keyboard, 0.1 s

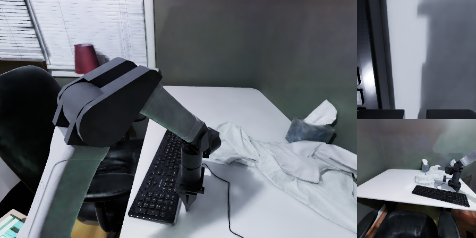R 39 495 321, 3 100 1, 98 -2 -22, 0. Camera 507, 1 51 86, 100 -3 0

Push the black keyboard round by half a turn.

> a11 w1 e1
